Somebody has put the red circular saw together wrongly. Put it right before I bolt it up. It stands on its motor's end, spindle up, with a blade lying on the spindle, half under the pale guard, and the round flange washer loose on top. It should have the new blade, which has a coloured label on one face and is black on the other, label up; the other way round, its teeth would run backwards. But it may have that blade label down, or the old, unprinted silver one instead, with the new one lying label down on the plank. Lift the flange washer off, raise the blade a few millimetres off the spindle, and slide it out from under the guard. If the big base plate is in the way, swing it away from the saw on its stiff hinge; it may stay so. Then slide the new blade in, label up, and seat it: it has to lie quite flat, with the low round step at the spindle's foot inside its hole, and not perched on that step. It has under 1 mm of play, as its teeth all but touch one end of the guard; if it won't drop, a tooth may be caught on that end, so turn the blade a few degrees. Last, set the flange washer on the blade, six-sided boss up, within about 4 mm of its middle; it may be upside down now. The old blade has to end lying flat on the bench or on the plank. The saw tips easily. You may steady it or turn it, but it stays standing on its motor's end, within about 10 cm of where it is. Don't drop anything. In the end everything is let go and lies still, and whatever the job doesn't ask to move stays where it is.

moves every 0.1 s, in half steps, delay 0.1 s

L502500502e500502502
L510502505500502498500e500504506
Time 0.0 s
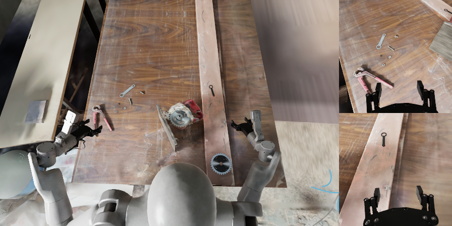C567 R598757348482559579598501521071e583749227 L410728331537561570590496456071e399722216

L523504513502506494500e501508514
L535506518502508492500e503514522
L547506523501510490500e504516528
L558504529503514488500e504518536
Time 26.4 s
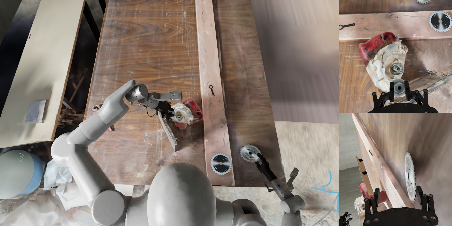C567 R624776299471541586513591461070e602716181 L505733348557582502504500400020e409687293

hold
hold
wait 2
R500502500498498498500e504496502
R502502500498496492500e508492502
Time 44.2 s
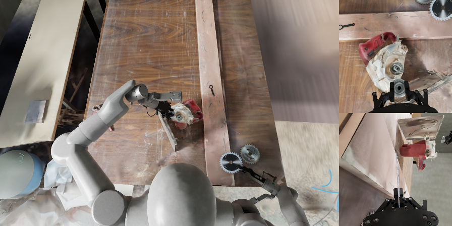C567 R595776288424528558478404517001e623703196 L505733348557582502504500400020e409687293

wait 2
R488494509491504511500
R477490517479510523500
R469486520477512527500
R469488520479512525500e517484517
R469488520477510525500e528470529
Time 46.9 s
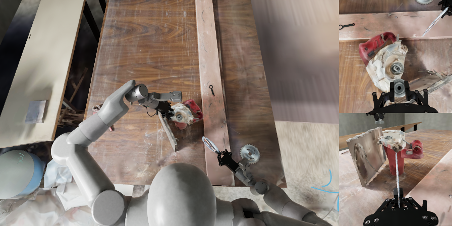C567 R563761306431509572572503569001e635692219 L505733348557582502504500400020e409687293

R478482505480504529500e498510492
R478482505480504529500
R480482505480504529500
R478484503480504529500
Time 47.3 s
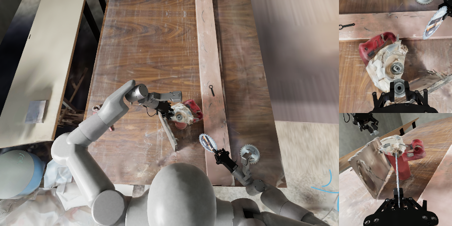C567 R560758308432506573571527565001e635693218 L505733348557582502504500400020e409687293

R478482505478504531500
R478482505478504531500
R478482505480504529500
R478482503480504529500
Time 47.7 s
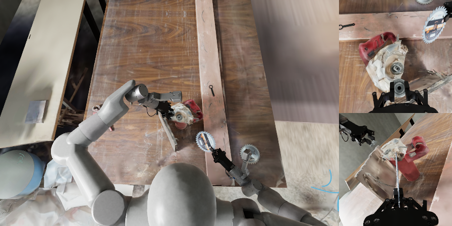C567 R555755309433503575563556554001e634695217 L505733348557582502504500400020e409687293

R480482505480504529500
R480482505480504529500
R478482505480504531500
R478480505480504531500e491516482
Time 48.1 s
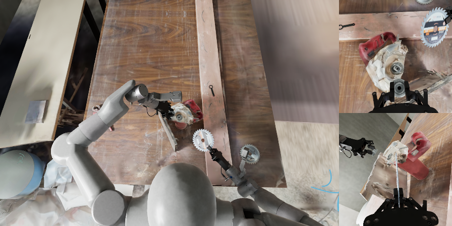C567 R552753310436502577550576540001e633696216 L505733348557582502504500400020e409687293

R480480505480504529500
R480482505480504529500
R480482503480504531500
R478482505480506529500
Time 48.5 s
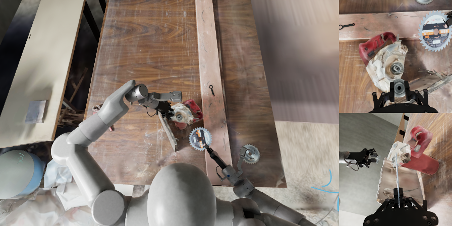C567 R548750311438501578535590527001e632699214 L505733348557582502504500400020e409687293

R476484505481506527500
R474486507485504525500
R474488509487504523500
R473490512489506519500
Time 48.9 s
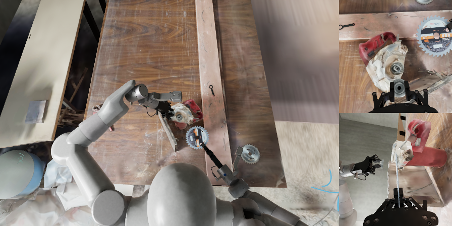C567 R543748312441501581515598510001e630704211 L505733348557582502504500400020e409687293

R471492512491508517500
R469492512493506514500
R469494514495506512500
R471494516497506510500e467546484
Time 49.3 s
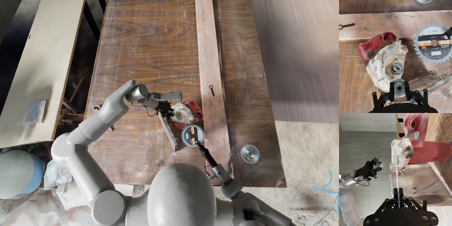C567 R537748314445501583505600502001e625711208 L505733348557582502504500400020e409687293

R475492517498506508500
R487492511498504506500
R489494511
R487496513
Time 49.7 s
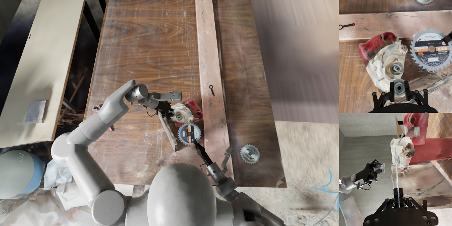C567 R532747316447501585501600499001e621718207 L505733348557582502504500400020e409687293

R487496515502502502500
R493498510
R494500508
R492500508500504500500
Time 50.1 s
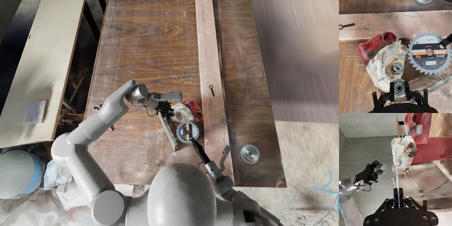C567 R530747318448500585500600500001e618722207 L505733348557582502504500400020e409687293

R491500511
R489498511
R494498508
R498498504
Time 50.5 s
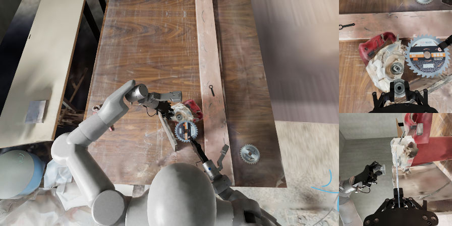C567 R528747320449500586500600499001e616724208 L505733348557582502504500400020e409687293

R500500502
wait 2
R497500510
R493502518502500498500
R489500523
